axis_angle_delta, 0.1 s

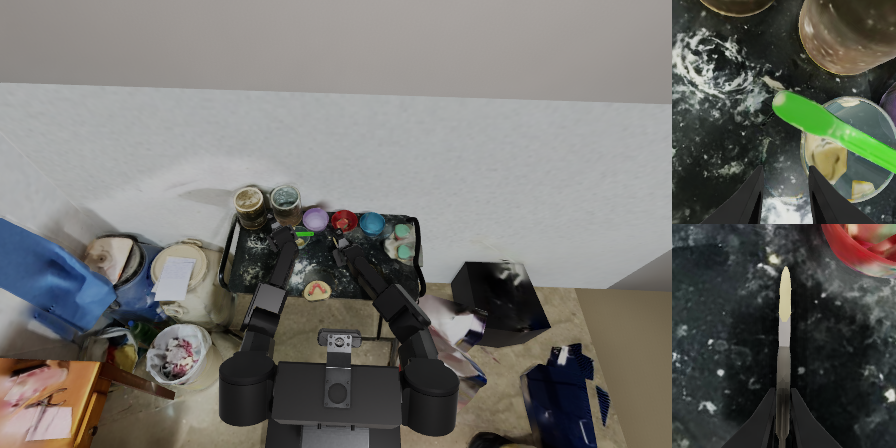R 578 -1 28, 47 22 -86, 45 -89 2, 9. L 588 233 107, 44 15 -88, 53 -84 12, 29. Camera -118 10 1331, 54 1 -84, 4 -100 1

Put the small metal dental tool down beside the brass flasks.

right position: -0.6 0.1 0.2; rotation: -0.08 0.98 -0.18 0.6; gripper: 2.5
left position: -0.1 -0.2 0.0; rotation: -0.87 -0.49 -0.10 0.7; gripper: 3.1
